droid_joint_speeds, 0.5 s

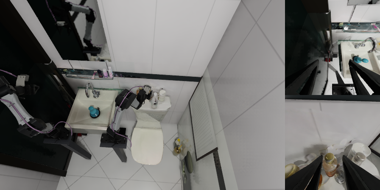R joints -31 127 52 58 -4 -1, 463 -493 186, 86 -43 -28, -45 -89 1, 46. L joints 46 63 91 -80 32 34, 217 324 494, 74 0 -67, 0 -100 0, 72. Camera -338 -482 1302, 56 4 -83, 7 -100 0

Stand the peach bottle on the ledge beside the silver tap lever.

[0.00, 0.08, 0.12, -0.03, 0.01, 0.00, 0.48, 0.00, 0.00, 0.00, 0.00, 0.00, 0.00, 0.20]
